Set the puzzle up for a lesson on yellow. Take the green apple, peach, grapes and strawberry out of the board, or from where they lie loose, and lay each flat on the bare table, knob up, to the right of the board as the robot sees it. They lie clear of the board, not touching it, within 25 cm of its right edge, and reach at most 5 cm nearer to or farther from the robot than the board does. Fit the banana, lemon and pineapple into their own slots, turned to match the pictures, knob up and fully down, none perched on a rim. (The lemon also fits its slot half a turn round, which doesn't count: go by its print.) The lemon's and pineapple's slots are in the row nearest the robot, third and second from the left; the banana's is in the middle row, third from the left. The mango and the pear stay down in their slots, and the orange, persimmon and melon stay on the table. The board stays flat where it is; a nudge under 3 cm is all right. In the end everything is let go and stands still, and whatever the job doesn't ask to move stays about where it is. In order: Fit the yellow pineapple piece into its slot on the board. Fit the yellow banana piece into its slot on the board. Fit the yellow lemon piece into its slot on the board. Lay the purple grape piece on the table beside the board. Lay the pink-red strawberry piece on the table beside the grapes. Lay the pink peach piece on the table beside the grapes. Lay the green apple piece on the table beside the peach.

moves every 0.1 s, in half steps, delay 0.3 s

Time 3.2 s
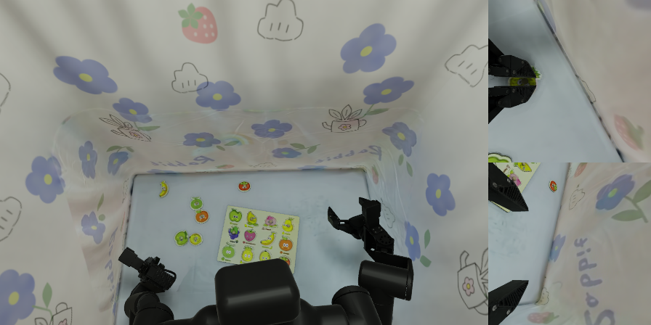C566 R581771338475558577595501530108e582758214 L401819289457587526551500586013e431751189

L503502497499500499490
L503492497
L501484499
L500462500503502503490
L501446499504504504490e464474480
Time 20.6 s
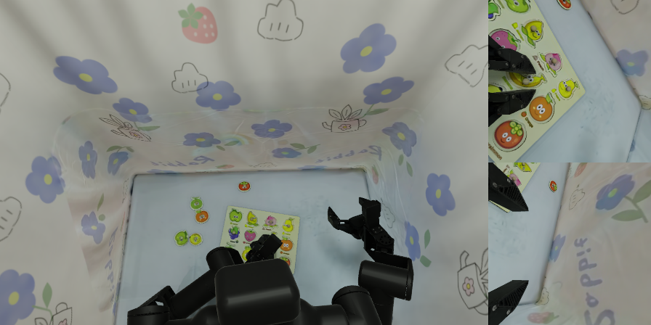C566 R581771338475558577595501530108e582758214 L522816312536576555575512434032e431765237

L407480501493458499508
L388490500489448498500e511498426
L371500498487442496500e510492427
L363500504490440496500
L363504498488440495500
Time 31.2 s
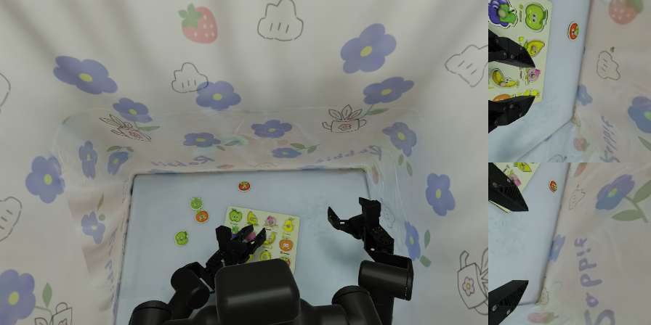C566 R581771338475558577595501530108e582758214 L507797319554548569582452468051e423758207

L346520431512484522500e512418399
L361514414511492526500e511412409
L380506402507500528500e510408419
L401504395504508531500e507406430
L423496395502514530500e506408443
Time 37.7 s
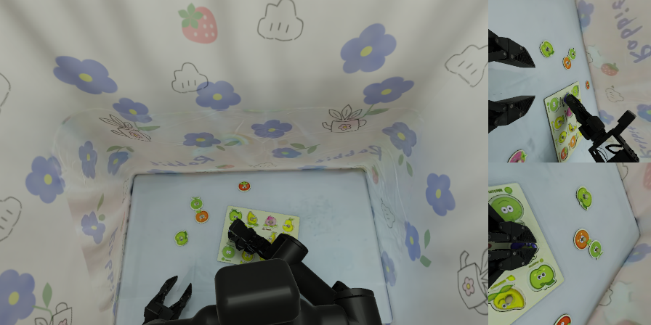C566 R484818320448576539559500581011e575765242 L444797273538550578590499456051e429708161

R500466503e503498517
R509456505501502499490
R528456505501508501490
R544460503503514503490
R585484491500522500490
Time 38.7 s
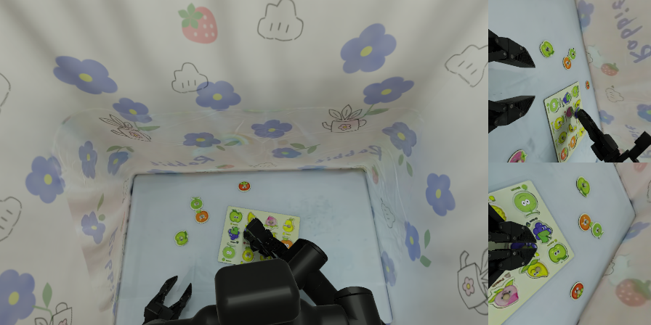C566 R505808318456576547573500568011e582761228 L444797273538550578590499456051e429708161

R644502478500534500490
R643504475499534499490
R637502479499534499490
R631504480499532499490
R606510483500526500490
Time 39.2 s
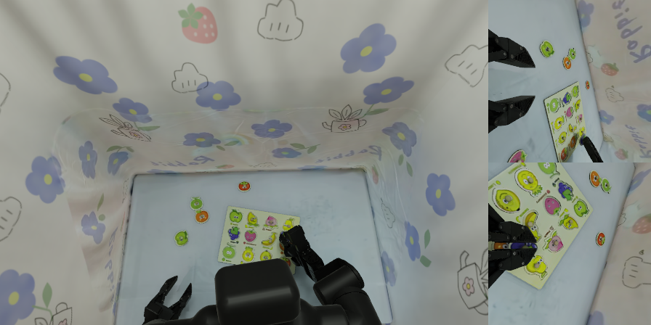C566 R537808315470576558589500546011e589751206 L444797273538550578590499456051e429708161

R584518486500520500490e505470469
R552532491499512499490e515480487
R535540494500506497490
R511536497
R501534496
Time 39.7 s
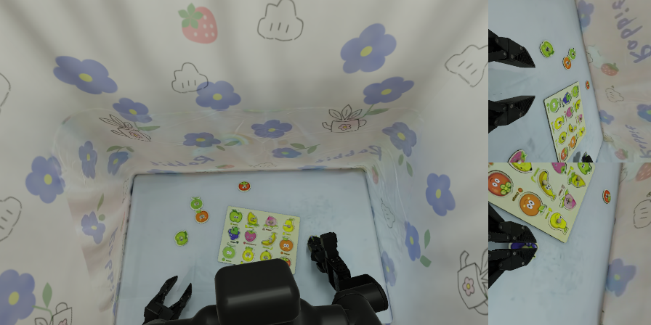C566 R565812311484576562597500525011e587742192 L444797273538550578590499456051e429708161

R497522500e519498509
R497512503e523498510
R500504503500500500520
R499502501500500500520
R500502503500500500517
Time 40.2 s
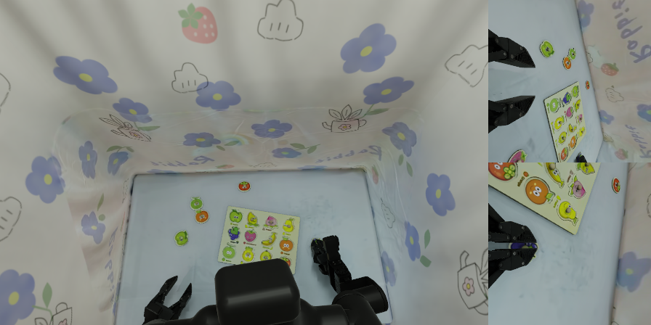C566 R566818310485577563597500524011e589741192 L444797273538550578590499456051e429708161

R500500503501500499507
R500498503
R500498503
hold
hold
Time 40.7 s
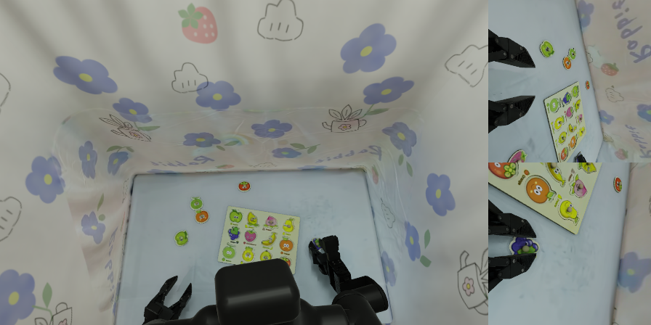C566 R566819310485577562597500524030e590741193 L444797273538550578590499456051e429708161

R501488501500500500505
R500478500500500500505
R500458503500500500516
R501444501500500500514
R503450503503502500515
R503466500501502499509e514490499
R501486499500500500505e516492504
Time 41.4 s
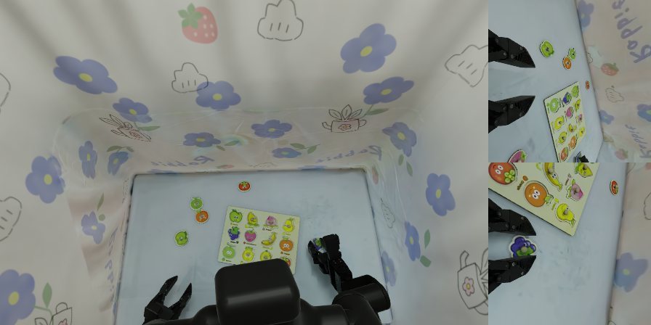C566 R566812310484577562597500524044e591740192 L444797273538550578590499456051e429708161

R503494503
hold
hold
hold
R499500499e499500499
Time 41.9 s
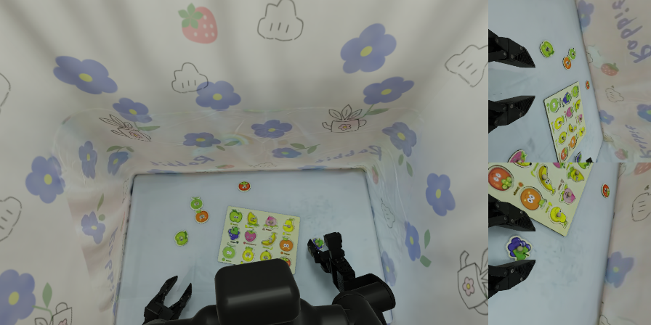C566 R566808311485576563597500524052e592739192 L444797273538550578590499456051e429708161

R487500502503494503500e497498494
R469498501507486504500e495494490
R452500496510480507500e492490485
R430502487512472508500e491486481
R413504473510464507500e489484479
R394502453510454507500e488482478
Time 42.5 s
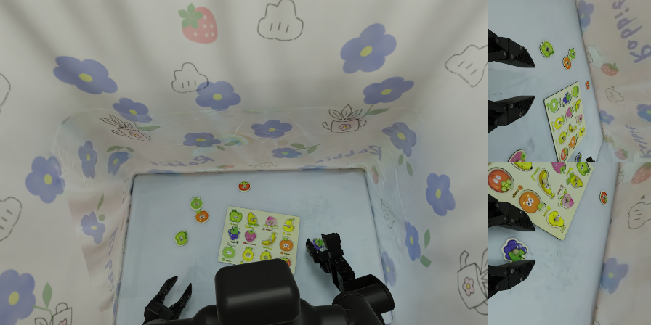C566 R561807312477572565594500533052e592738190 L444797273538550578590499456051e429708161

R377502432510446507500e488478475
R368508404506440505500e488478475
R365508380502436504500e488476475
R372508362500434503500e486476476
R387510351497436503500e488478478
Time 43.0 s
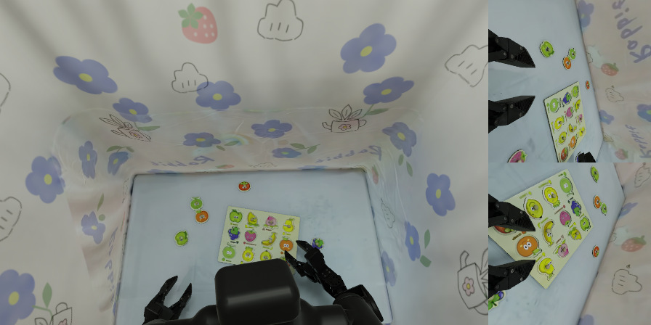C566 R533806299446564555570497571052e590733185 L444797273538550578590499456051e429708161

R405510352496442502500e489480482
R427506367494450500500e491482483
R448504394494462500500e492488488
R469500439499478501500e496492493
R486500476499492501500e497498497
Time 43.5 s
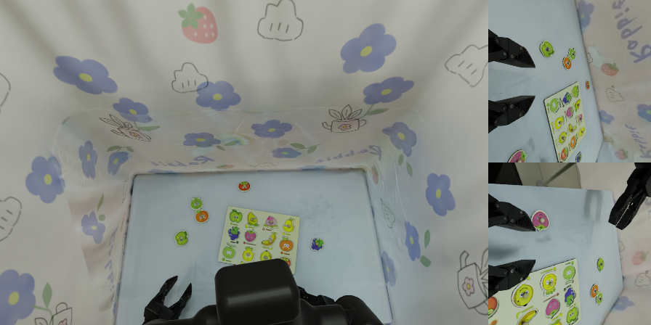C566 R509808266426564520525498597052e588729181 L444797273538550578590499456051e429708161

R496500493
hold
hold
hold
hold
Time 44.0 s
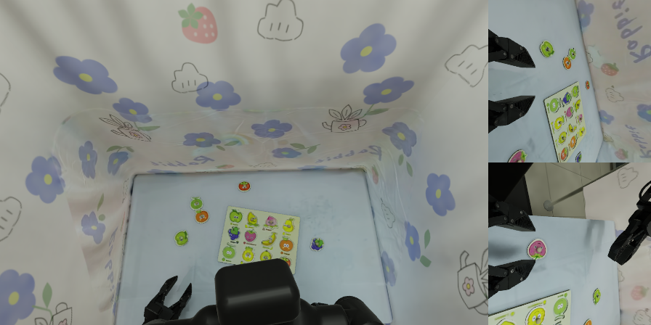C566 R503809255424564509511500599052e587728180 L444797273538550578590499456051e429708161

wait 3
R489502503
R479506505
R459520511e499536524
R444536513e497550533
R452538510501498501482
R466534510501498501482
R486524509501500501475
R495514506501500501484e521514522
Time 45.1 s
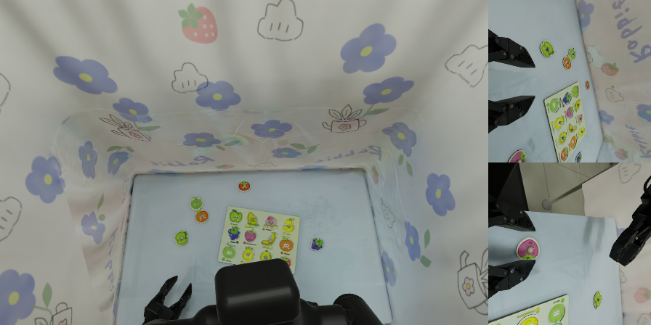C566 R494815256424564508511500599048e586734184 L444797273538550578590499456051e429708161

R500506503500500500468e525508517
R501502501501498499474
R499498504503500500485
R500498503503500500490
R500498503500500500490
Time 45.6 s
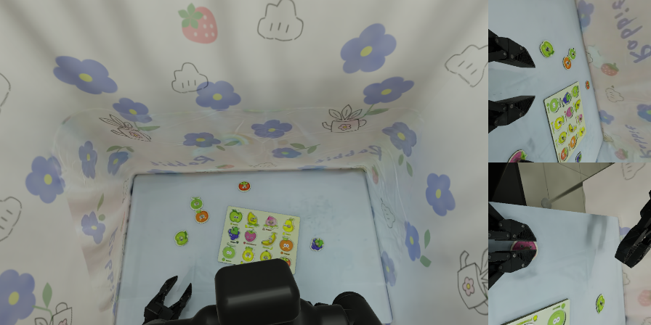C566 R492819257424564508511501599014e586738187 L444797273538550578590499456051e429708161

R501498501500500500490
R500490503
R499484501
R504468501
R508452500500502500490e519478491
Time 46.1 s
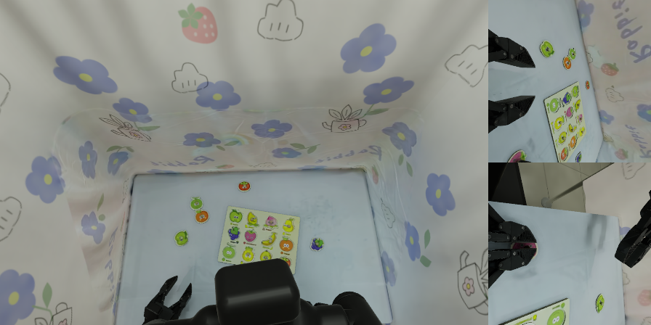C566 R492818257424564509511500599011e587737187 L444797273538550578590499456051e429708161

R530456512500514500490e521462481
R546466518500524500490
R578486531499540499490
R598496539499552499490
R619504545497560497490
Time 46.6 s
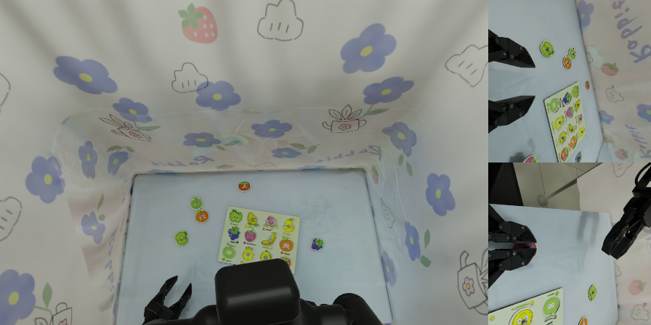C566 R497808260425564516520499598011e588730183 L444797273538550578590499456051e429708161

R628504548497564497490e492436468
R633506550499566499490e494448478
R629504546499562499490
R631506548497564497490
R632504552499566499490e463492484
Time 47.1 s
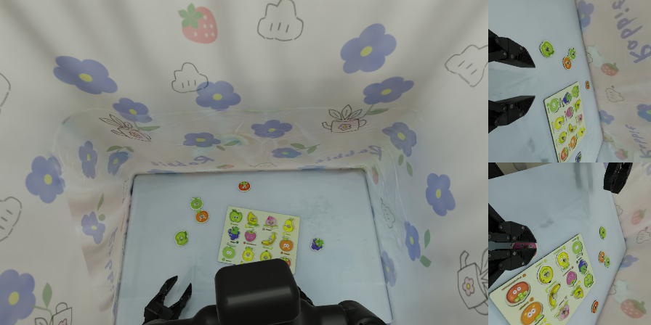C566 R522807273441563550564500577011e586717174 L444797273538550578590499456051e429708161

R626504549499562499490e477504495
R615504547500556497490
R592508542501546499490
R572514534501536499490e495532512
R546530521500524500490e525530517
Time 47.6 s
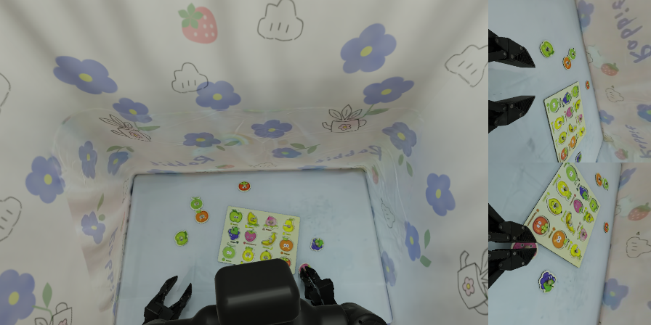C566 R557809286481565574597500525011e578715171 L444797273538550578590499456051e429708161

R519540512500508500490
R504538504
R501532501e537518518
R501522501e550508519
R497516500
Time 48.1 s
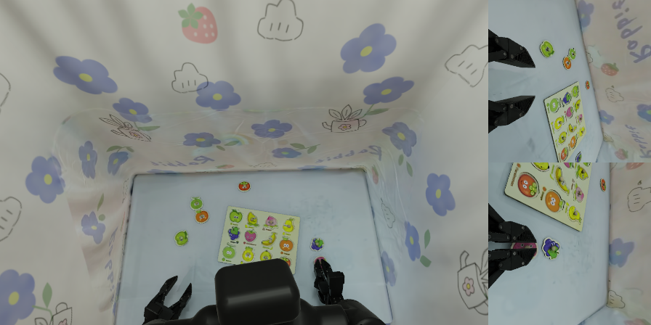C566 R567815291495564577600500507011e577721173 L444797273538550578590499456051e429708161

R497508500500500500520
R500506500500500500520e540498516
R500502500500500500517e542496514
R499502499499498499507
hold
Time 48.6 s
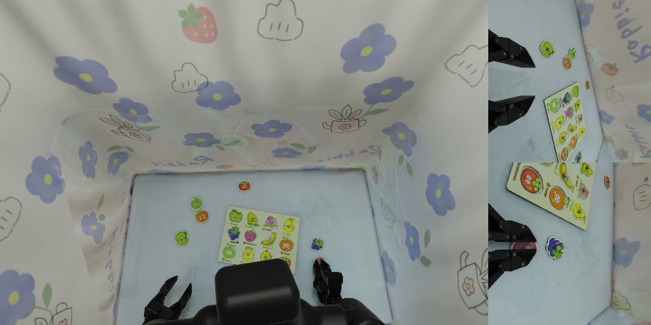C566 R568818291495564577600500506019e582723175 L444797273538550578590499456051e429708161

hold
hold
hold
R500494500
R500486500
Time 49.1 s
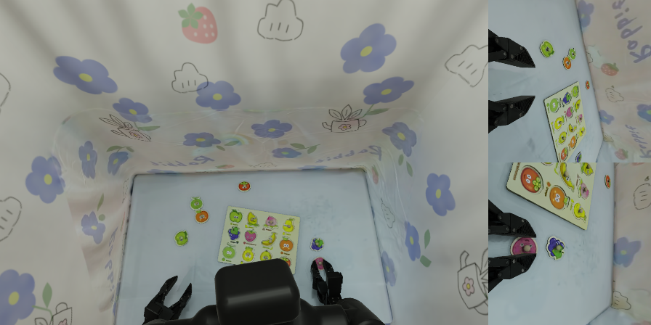C566 R568819291495564576600500507030e587723177 L444797273538550578590499456051e429708161

R494470503500500500513e533480506
R490456507499498499513e540476507
R464456524496494502518
R452460537494494500512
R427468563496492499508
R408480576494490500500
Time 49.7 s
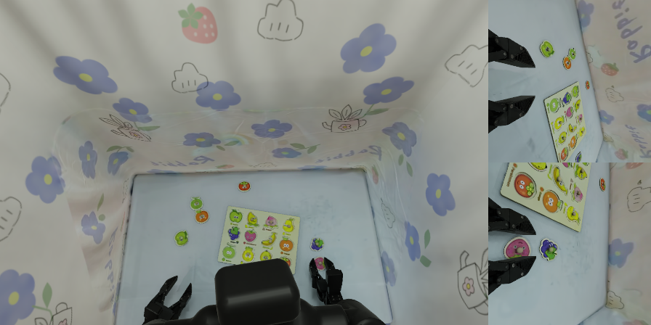C566 R565812293495566575600500507044e591723180 L444797273538550578590499456051e429708161

R394484590493488502500
R393486597494488500500
R392484602496490502500
R393492597496490502500
R410498583497490500500e449574616
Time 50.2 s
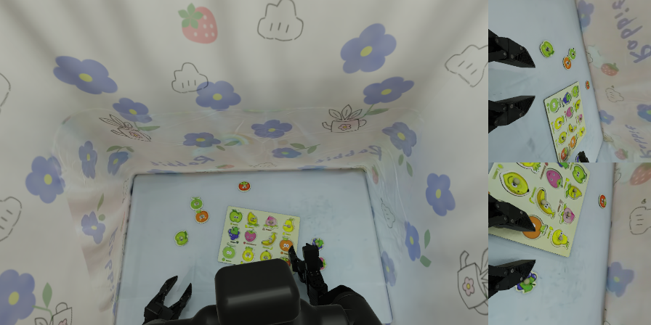C566 R544809309490573567599499516051e587742194 L444797273538550578590499456051e429708161

R427504566497492500500e465550602
R455506546
R470502529499498501500
R485504510
R496500504e509502514
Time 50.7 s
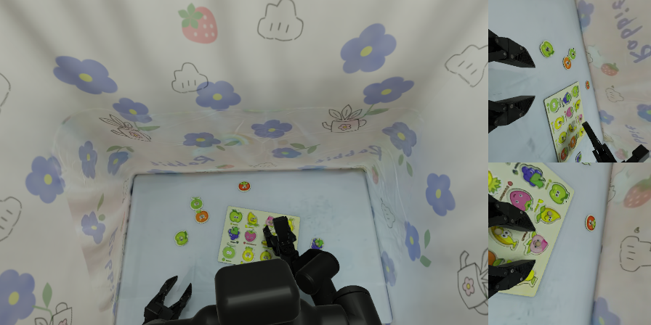C566 R524810327485576563597499523051e575761218 L444797273538550578590499456051e429708161

Re512500508
hold
hold
hold
hold
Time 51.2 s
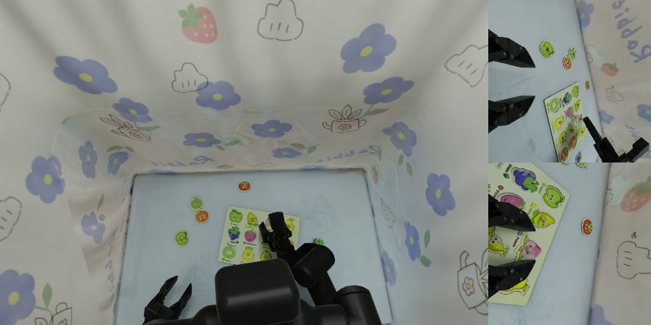C566 R522810328485576563597500523051e574763222 L444797273538550578590499456051e429708161

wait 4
R500506503
R500510506
R499520510
R499528516e524500525
R499530513499498499479e528500526
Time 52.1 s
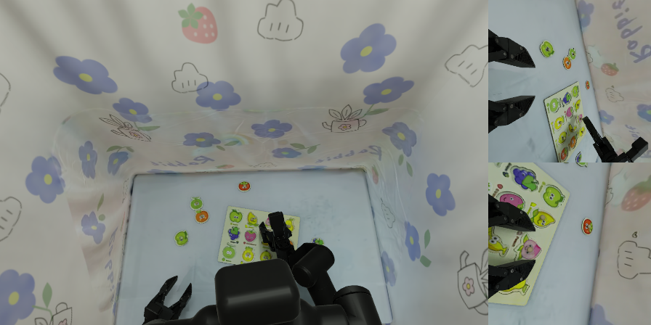C566 R522812328485577563597500523051e575763223 L444797273538550578590499456051e429708161

R503526514500498497479
R499516507501500499476
R499510501500500500486
R499506499500500500470e514498508
R500502500500500500475e514498508
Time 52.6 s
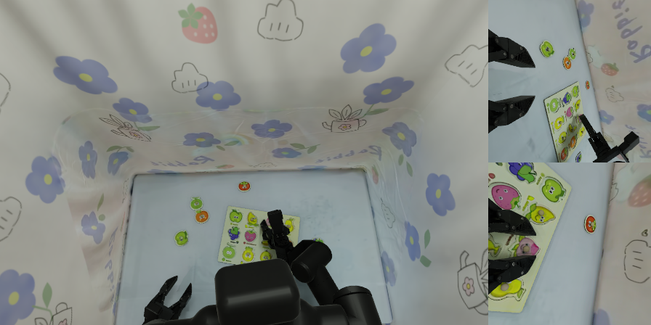C566 R522817331485577562597500524033e578763227 L444797273538550578590499456051e429708161

R501500501500500500485
R501500499500500500490
R501500499500500500490
R500500500500500500490
R500498500
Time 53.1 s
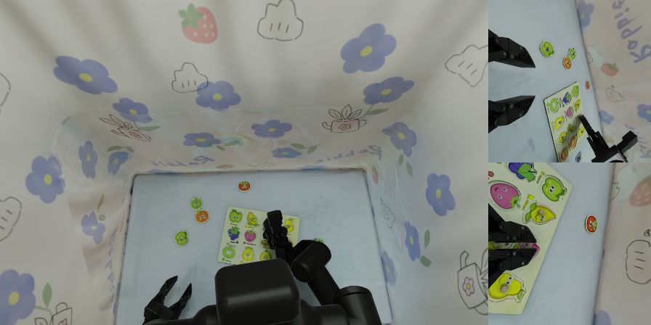C566 R522818331485577563597500524011e580763228 L444797273538550578590499456051e429708161

R500496503
R500494503
R499490504
R497486506e512498514
R497482506e513498515
R506472505
R509462503500502500490
R537464504503510500490
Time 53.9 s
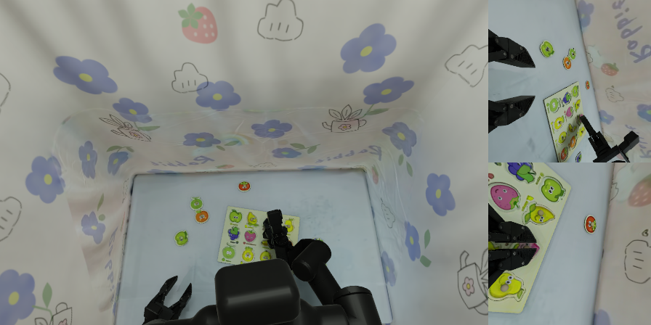C566 R522817331485577562597500523011e580763229 L444797273538550578590499456051e429708161

R555472502501514501490
R593488494500520500490e533482465
R617496494501526499490e541476456
R633502492500530497490
R633502490499530499490
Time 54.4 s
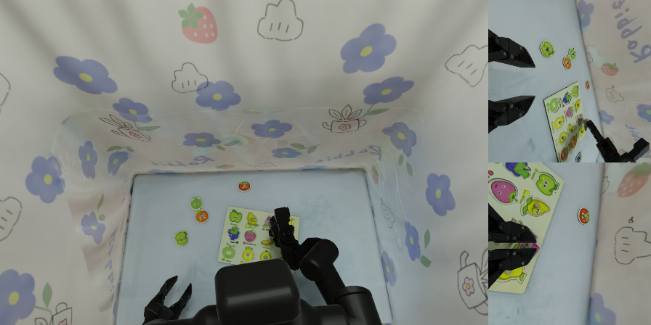C566 R532809332490576564599501515011e583761225 L444797273538550578590499456051e429708161

R614508492499526499490
R592514492500520500490
R556528495500512500490
R535538494499506499490
R513538495
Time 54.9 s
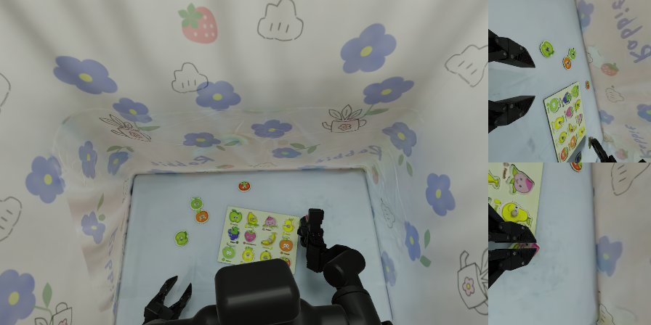C566 R559810330504576564600500494011e588756216 L444797273538550578590499456051e429708161

R503534497
R497524497
R497516497
R499508499500500500520
R499506499500500500520e513496504
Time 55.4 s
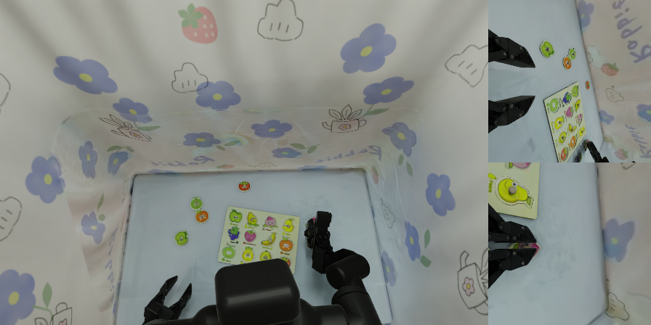C566 R566818330507577564599500489011e590755214 L444797273538550578590499456051e429708161

R499502499500500500517e513496504
R500502497500500500507
R499502499
hold
hold
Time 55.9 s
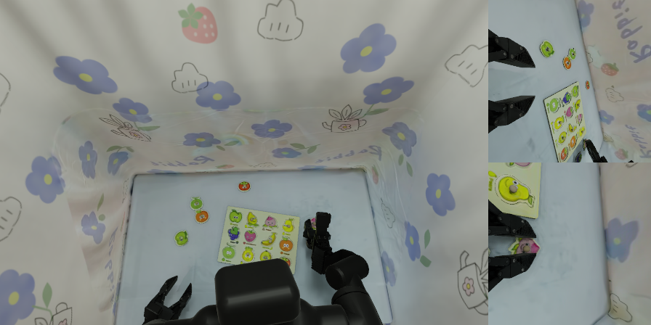C566 R566819330507576564599500489029e591754214 L444797273538550578590499456051e429708161

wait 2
R500494500
R500486500
R493468502501496499514
R486454501501494499514
R460452499503486500518
R439454498504478498511
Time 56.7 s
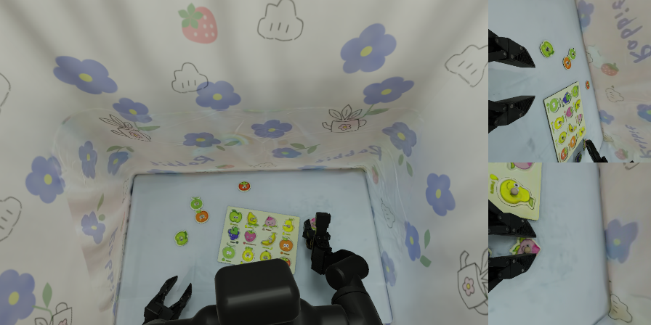C566 R565818329507577564599500490032e592754214 L444797273538550578590499456051e429708161

R403472492504468501508
R381484490504460501500
R368494486504456501500
R362492487507454501500
R359496484506452503500
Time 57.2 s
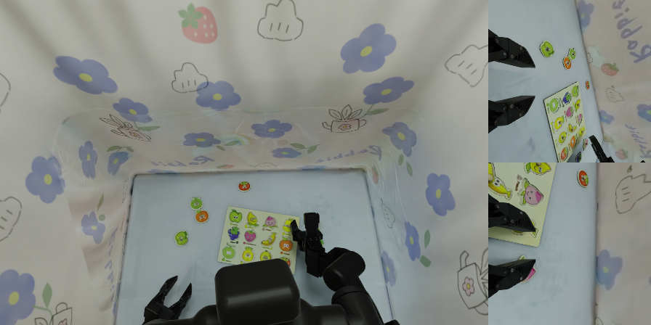C566 R546809327492575565599500512051e594754219 L444797273538550578590499456051e429708161

R362498484506452503500
R365496487506454503500e480522563
R364496485506452503500e470524568
R359494487504454504500
R361494488506454503500
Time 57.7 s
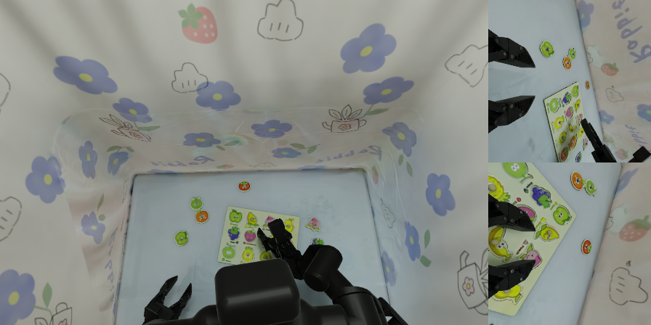C566 R515809323467572561588500548052e596756231 L444797273538550578590499456051e429708161

R361492488507454504500
R361494488504454504500
R361494488504454504500
R362492492506454505500
R367496491506454505500
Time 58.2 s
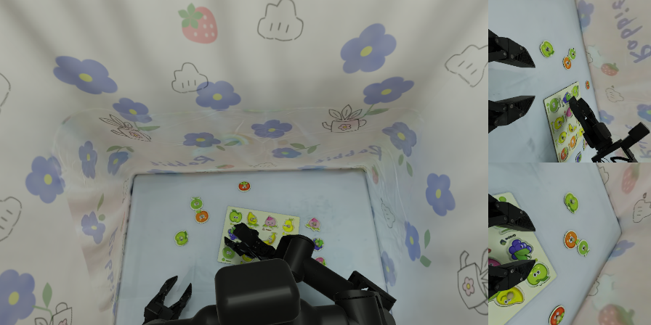C566 R476809317440569540557501582052e585760252 L444797273538550578590499456051e429708161

R371500492504456504500e421488576
R392506493503464503500e424486558
R411510493503472503500
R442512498503482503500
R462506500501488501500
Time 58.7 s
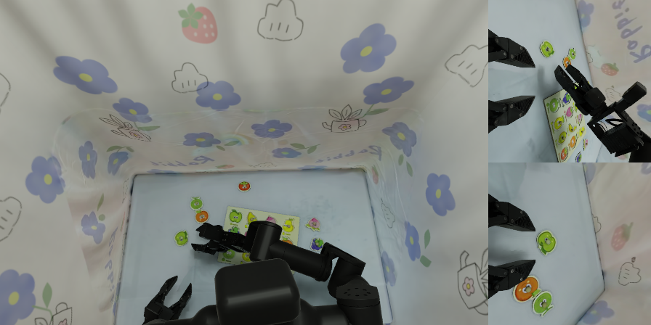C566 R446810314426565517524501597052e571759271 L444797273538550578590499456051e429708161

R483502501501494499500
R492496503
R496496502
R496496502
R499498501
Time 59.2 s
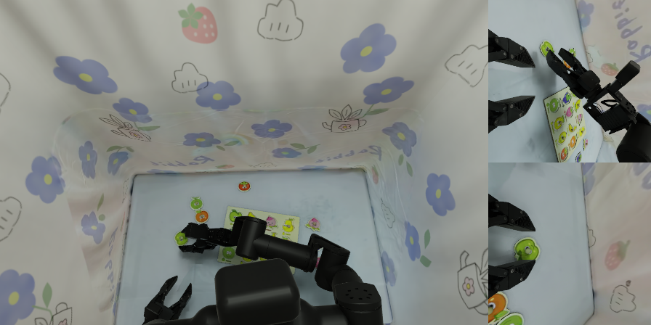C566 R435812313424564509511500599052e562756277 L444797273538550578590499456051e429708161

R499498501
hold
R494506503
R492514506
R486526506499500501484
R483532506499500501484
R489526503500500500474
R496516499500498500482e495494512
R499508499500498500466e500494511
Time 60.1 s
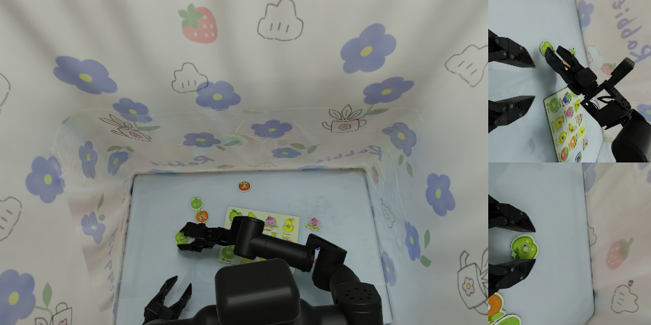C566 R433815314424564509511500599045e559756278 L444797273538550578590499456051e429708161

R503504506501500499474
R503502503500502500485
R503502500500500500490
R503502500499500499490
R503502500499500499490
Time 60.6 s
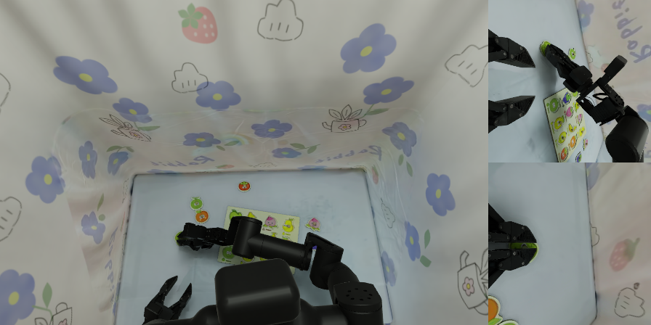C566 R432818314424564509511499599011e558756279 L444797273538550578590499456051e429708161

R503492500
R501484499
R503462503501502501490
R506444505501504501490
R527446506500514503490
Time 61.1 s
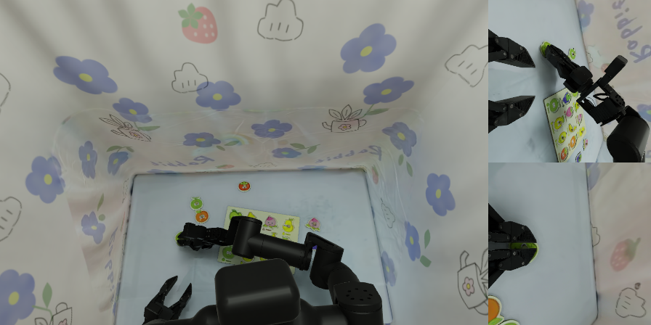C566 R432817314424565508511500599011e559756278 L444797273538550578590499456051e429708161

R546454510500524503490
R579480503499536501490e560524447
R599490502499546501490e568530418
R623502497497554500490
R630500495497560503490
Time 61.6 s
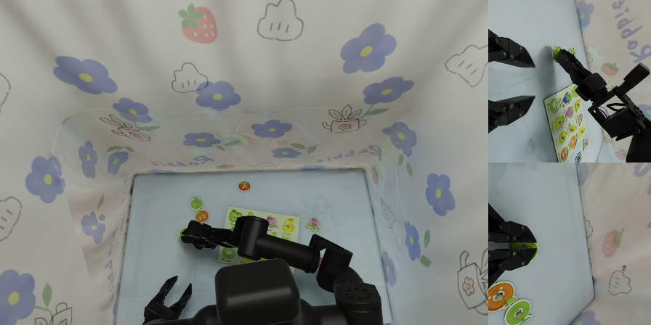C566 R440807316426564520525499597011e565757274 L444797273538550578590499456051e429708161

R636504495496560502490
R636506495496560502490
R636504498497562503490
R639506495496562502490e515488366
R639506495497562500490e501482375
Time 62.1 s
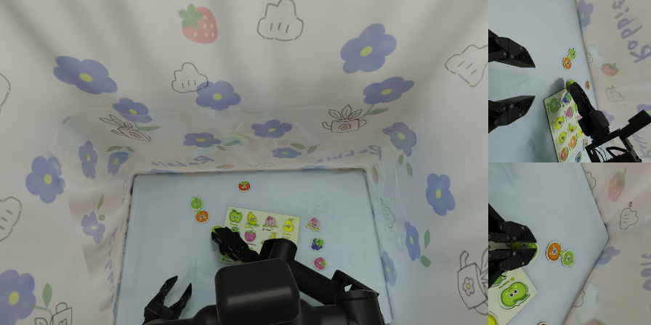C566 R476806319448564557573498568011e580762244 L444797273538550578590499456051e429708161

R634504497497562503490
R634504497497560503490
R639504501497562500490
R637504499497564500490
R636502501499564501490
